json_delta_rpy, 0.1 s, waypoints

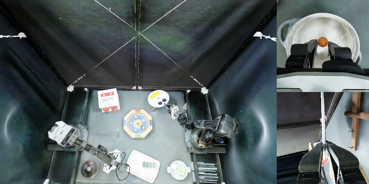R 240 -215 132, 78 54 -32, -24 -21 -95, 5. L -156 159 34, 0 0 -100, 87 -49 0, 20. Camera -206 -10 1247, 44 0 -90, 2 -100 1

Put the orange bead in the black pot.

{"right": {"position": {"x": -0.1, "y": -0.6, "z": -0.4}, "rotation": {"roll": 0.5, "pitch": -0.1, "yaw": -0.3}, "grip": 0.00}, "left": {"position": {"x": 0.3, "y": 7.7, "z": -8.9}, "rotation": {"roll": 1.1, "pitch": -0.8, "yaw": -0.3}, "grip": 0.19}}
